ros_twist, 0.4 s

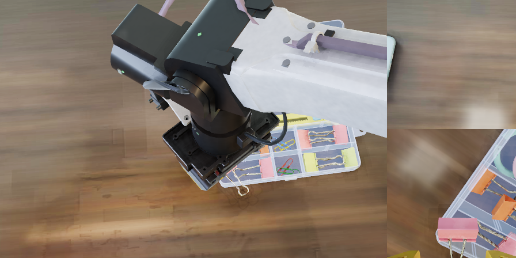R 231 -3 59, -2 0 -100, 57 -82 -1, 33. L 270 354 321, 48 -1 -88, -1 -100 1, 94. Camera 12 17 707, 37 1 -93, -7 -100 -4

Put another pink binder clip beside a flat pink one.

right_twist: {linear: {x: 0.000, y: 0.001, z: -0.001}, angular: {x: 0.00, y: 0.00, z: 0.00}}
right_gripper: {position: 0.033}
left_twist: {linear: {x: 0.000, y: 0.000, z: 0.000}, angular: {x: 0.00, y: 0.00, z: 0.00}}
left_gripper: {position: 0.094}
